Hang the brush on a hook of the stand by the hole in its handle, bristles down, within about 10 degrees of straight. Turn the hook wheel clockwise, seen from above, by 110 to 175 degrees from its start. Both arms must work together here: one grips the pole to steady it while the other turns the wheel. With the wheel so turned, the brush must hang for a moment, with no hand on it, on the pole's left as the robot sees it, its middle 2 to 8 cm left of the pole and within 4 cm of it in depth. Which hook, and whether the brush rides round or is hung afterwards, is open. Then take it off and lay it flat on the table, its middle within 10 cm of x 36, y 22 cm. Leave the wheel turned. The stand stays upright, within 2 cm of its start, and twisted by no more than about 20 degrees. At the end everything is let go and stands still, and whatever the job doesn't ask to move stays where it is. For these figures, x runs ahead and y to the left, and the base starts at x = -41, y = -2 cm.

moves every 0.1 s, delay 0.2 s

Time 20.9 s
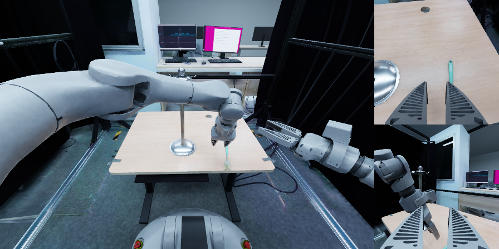C533 R575581369432500574574500568059e598601232 L546630399507588546599500487045e471520324 E500533

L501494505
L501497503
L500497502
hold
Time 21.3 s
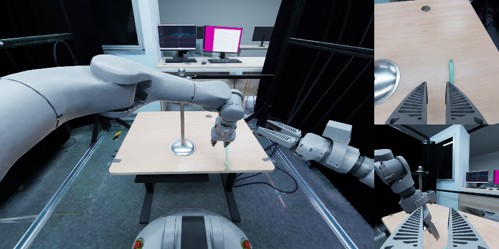C533 R575581369432500574574501568059e598601232 L546631399506589546599500487045e472518324 E500533

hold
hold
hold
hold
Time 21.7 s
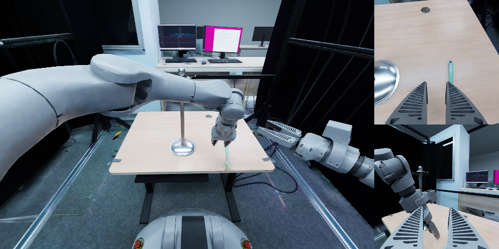C533 R575581369432500574574501568059e598601232 L546630399506588546599500487045e473518324 E500533

hold
L506501503502501500489
L513501505504501500489
L525503508506503499495
L532505509507504498500e528505490
L523505504504502498500e522500491
L518506504503501499500
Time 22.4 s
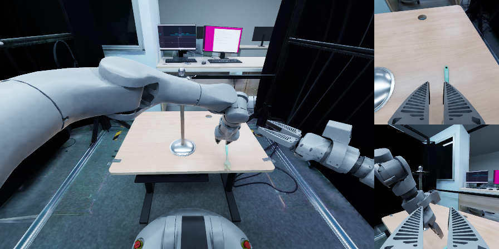C533 R575581369432500574574501568059e598601232 L551631403507585553599501484033e477520322 E500533

L513512507503501499500
L510514502
L505515499
L503515500
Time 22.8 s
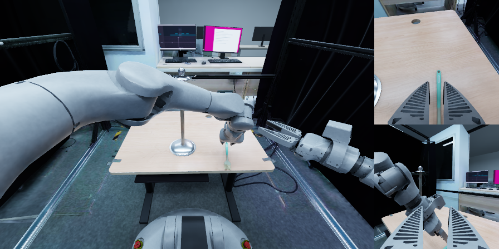C533 R575581369432500574574501568059e598601232 L558633406509582557599501483033e485522319 E500533

L502514500
L502512499
L502508498
L502508497
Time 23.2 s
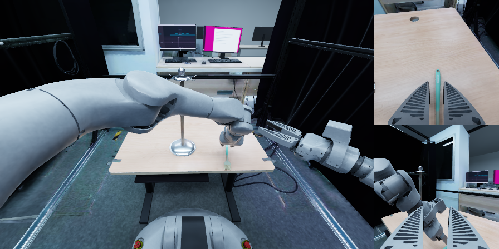C533 R575581369432500574574501568059e598601232 L558638407510582557599500483033e487526318 E500533

L501508498
L501509499
L501508499
L501508497
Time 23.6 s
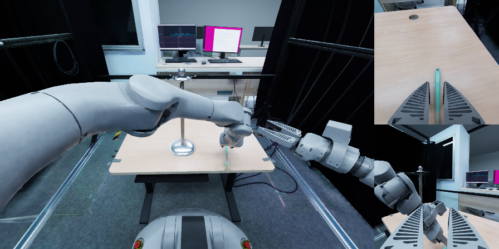C533 R575581369432500574574501568059e598601232 L558640407510582557599500483033e488527318 E500533

L501508497
L501506498
L502503498
L501502498
